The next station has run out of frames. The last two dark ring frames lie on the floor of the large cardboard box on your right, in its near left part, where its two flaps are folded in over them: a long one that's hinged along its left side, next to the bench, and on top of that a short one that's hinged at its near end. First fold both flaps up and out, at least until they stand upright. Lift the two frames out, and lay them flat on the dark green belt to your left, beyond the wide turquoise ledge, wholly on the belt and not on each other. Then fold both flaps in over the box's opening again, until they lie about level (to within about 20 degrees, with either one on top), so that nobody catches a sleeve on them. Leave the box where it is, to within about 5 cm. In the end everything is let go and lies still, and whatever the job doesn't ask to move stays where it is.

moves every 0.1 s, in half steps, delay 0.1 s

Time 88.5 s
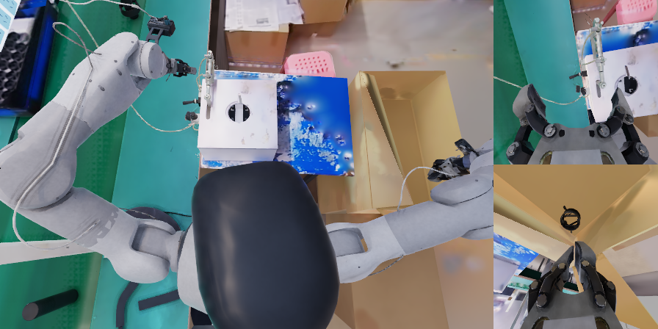C574 R671715300487599508561514422000e618625261 L443663379511582556598499483126e408597273

R502532542515532511500
R502532542515532511500
R503532540515530509500
R503532540515530509500
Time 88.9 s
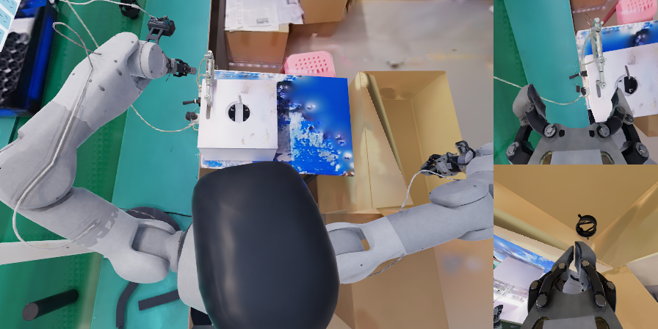C574 R671722309482596522539528412000e623633261 L443663379511582556598499483126e408597273

R501532540515532511500
R501532540515532511500
R500532542515532511500
R495536536513528513500
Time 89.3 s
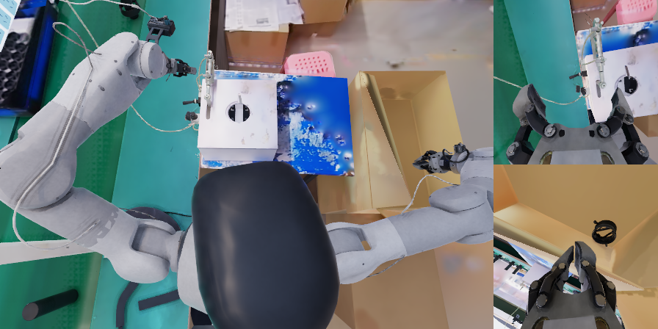C574 R671729319481590539512542410000e626640259 L443663379511582556598499483126e408597273

R489540531509524515500
R480550520504516520500
R475552510502510522500
R482540500499506514500
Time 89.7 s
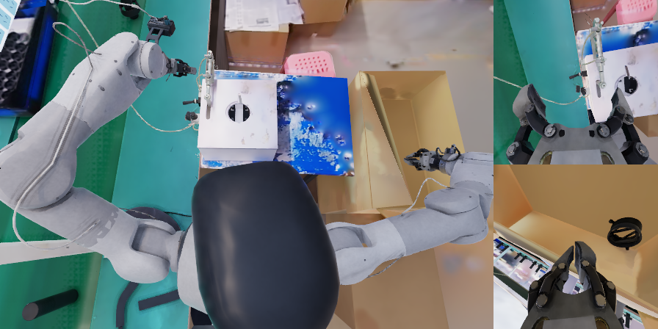C574 R668737324476586546496546411000e628647259 L443663379511582556598499483126e408597273

R484530501497502510500
R482526502499500512500
R484528499499500510500
R488524497497502508500
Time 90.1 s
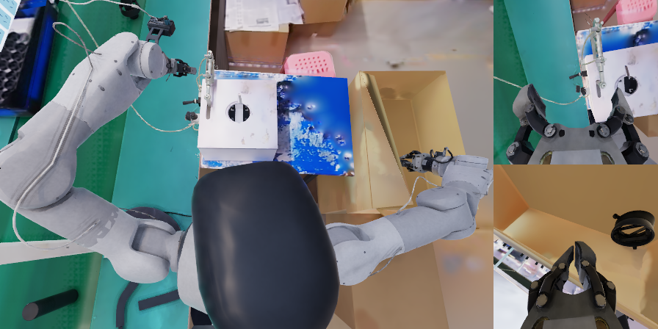C574 R664743325469583546490545411000e628654261 L443663379511582556598499483126e408597273

R488518499498502506500
R488512499
R486506499
R486506499
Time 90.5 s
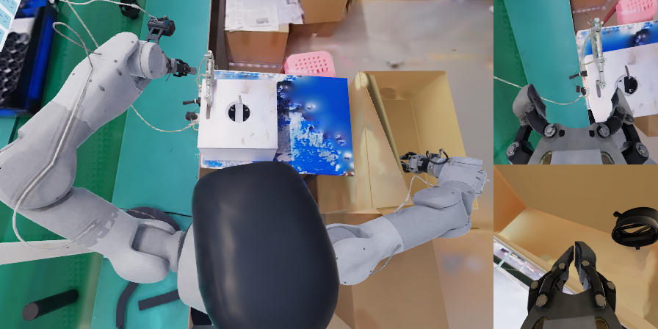C574 R661746325467583546488544411000e628656261 L443663379511582556598499483126e408597273

R486506499
R488504499
R494502498
hold
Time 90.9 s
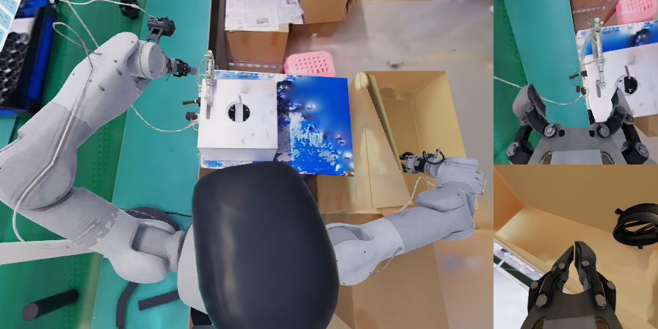C574 R659746325466582546488544411000e628654260 L443663379511582556598499483126e408597273

hold
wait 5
R500476500
R500452500
R499438506
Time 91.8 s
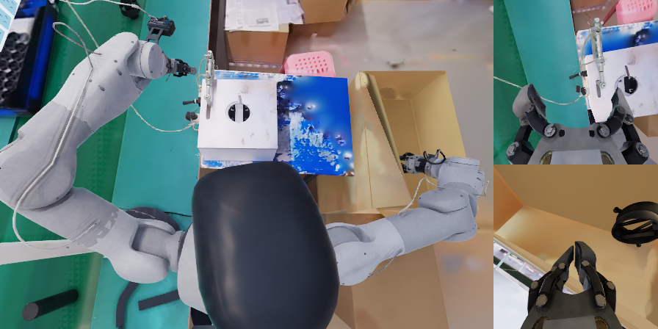C574 R659744324466583545488543411000e628652259 L443663379511582556598499483126e408597273

R498436506
R494434503
R488432503
R475422506501494494500
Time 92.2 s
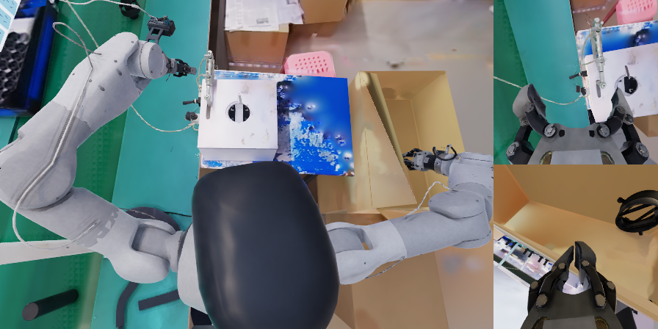C574 R659732324467583545488544411000e627642256 L443663379511582556598499483126e408597273

R465416505499492486500
R447422506500490482500
R433432504498488480500
R427448506498488480500
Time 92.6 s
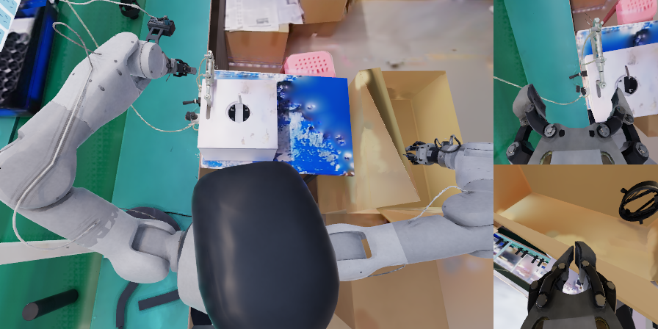C574 R649716325475587542500543410000e620624252 L443663379511582556598499483126e408597273

R427460506500490482500
R440474503499492486500
R440480503499492486500
R431484506500490482500
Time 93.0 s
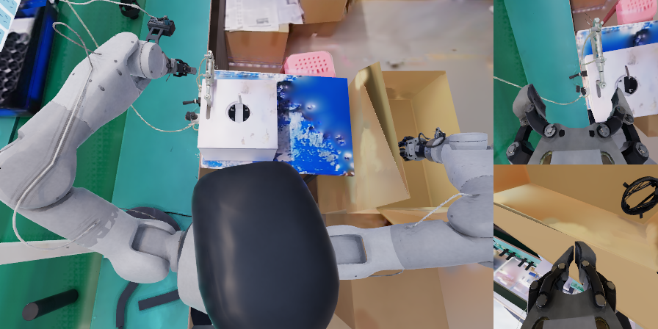C574 R639711326484590540509542410000e613612249 L443663379511582556598499483126e408597273

R435486507501490486500
R433496506501490486500
R429506506500490482500
R433508504499492484500
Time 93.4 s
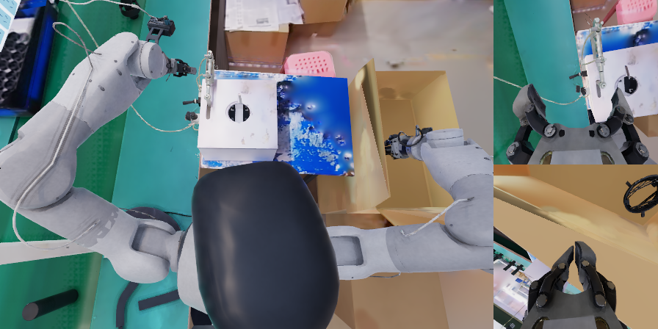C574 R625710327494592539521540411000e605605248 L443663379511582556598499483126e408597273

R437520505499492484500
R437530505500490482500
R442530503499490486500
R495504494497492488525
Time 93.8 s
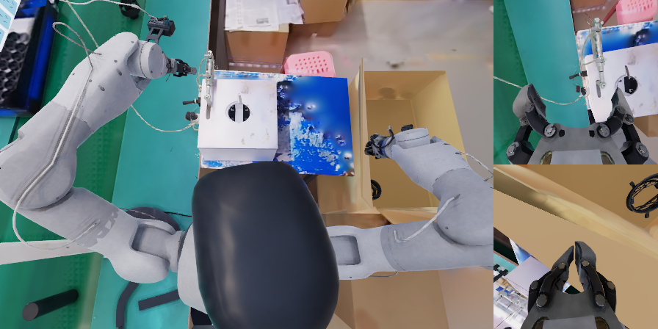C574 R614715328504592540531537412000e600602250 L443663379511582556598499483126e408597273

R543482486495492484525
R565472485496494482519
R567470486495494484529
R569468486493494483526
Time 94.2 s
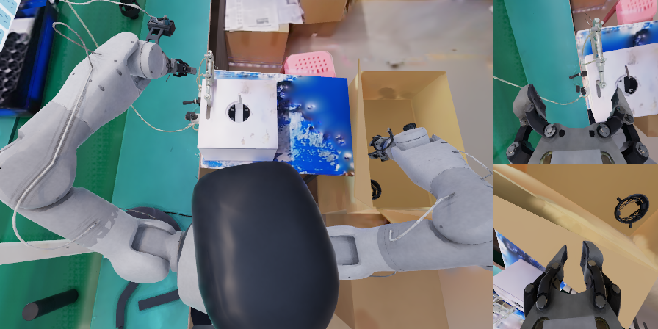C574 R622712325511592537539531413029e597600250 L443663379511582556598499483126e408597273

R567470488496494482516
R567470488496494482528
R567470486495494484526
R567470488495494484516
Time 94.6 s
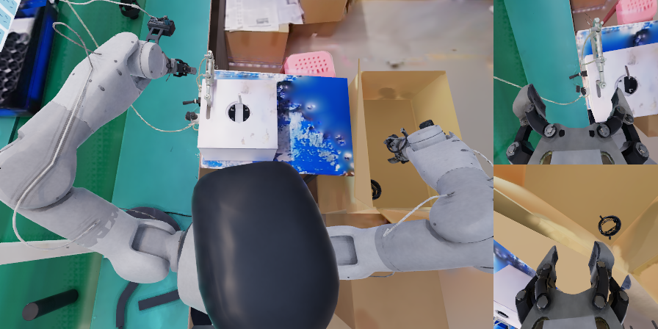C574 R636706322520592534547522414066e595599249 L443663379511582556598499483126e408597273

R565470485496494482528
R567470486496494482526
R561472485495494486516
R539482491497496490500
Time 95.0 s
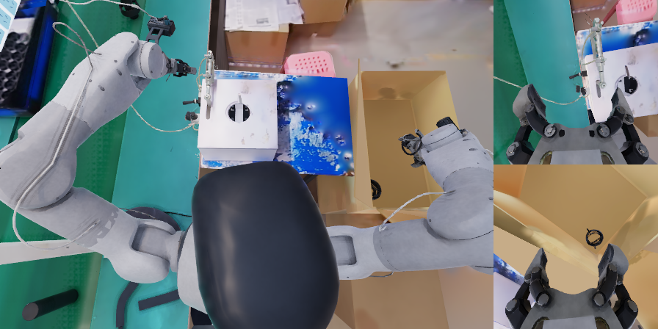C574 R649701319529590533554513417099e594598250 L443663379511582556598499483126e408597273

R531486493497498492526
R533486493497496492526
R533484493497498492516
R527488494497498492500
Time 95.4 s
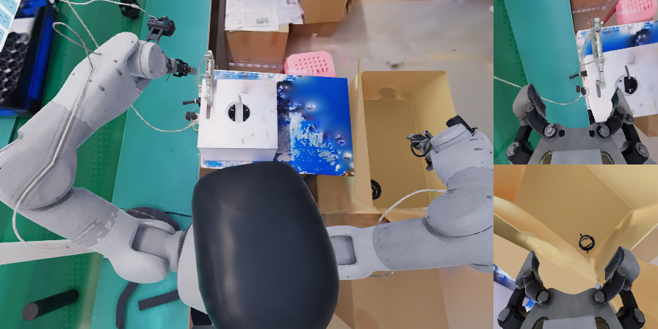C574 R656698317534589532556508418125e593598250 L443663379511582556598499483126e408597273

R520490496499498494500
R516490497
R516490497498498496500
R516492497
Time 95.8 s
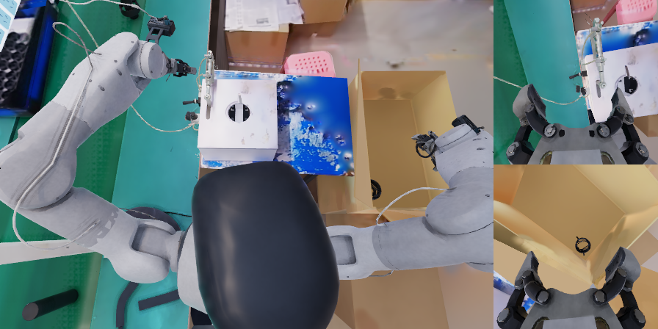C574 R660696316537588531558505419126e593598251 L443663379511582556598499483126e408597273

R514494497498500496500
R512494497
R508496499
R504496500
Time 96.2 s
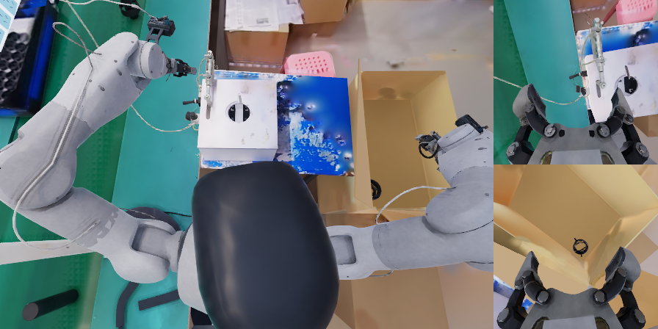C574 R662696316538587531558503419126e593598251 L443663379511582556598499483126e408597273

hold
hold
hold
R497528488496496504487
R494554477491494507487
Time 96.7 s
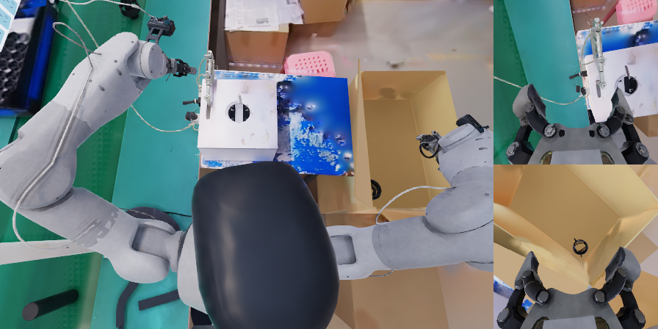C574 R662696316538587531559503420122e594599251 L443663379511582556598499483126e408597273

R492564471491496509492
R492564471491494509486
R492568471489494509487
R492564471491496509492
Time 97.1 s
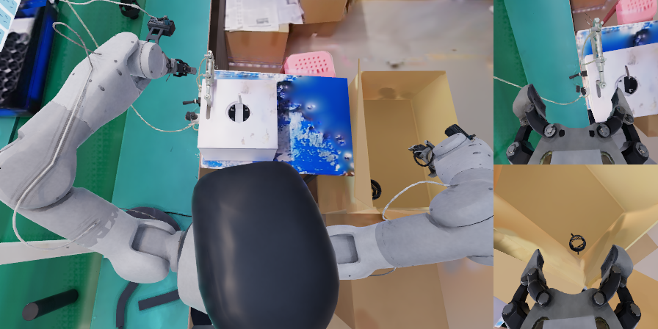C574 R661708311531591527562502422106e598601253 L443663379511582556598499483126e408597273

R492562473491494511485
R492566471491494511486
R494562471491496509492
R494562471491496509486
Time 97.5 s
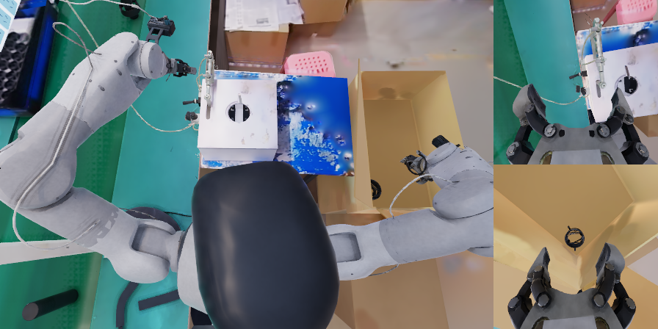C574 R659721305523595522566501424089e604606256 L443663379511582556598499483126e408597273

R496566474491494509486
R494562473491494509491
R494562473491494509485
R494564471491494509487
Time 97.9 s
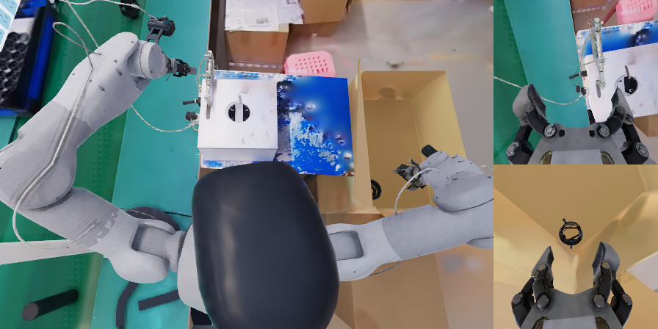C574 R658733299516597517569501427073e609613259 L443663379511582556598499483126e408597273

R492562473491496509492
R492562475491496509485
R492562477491494509486
R492558477491494509492
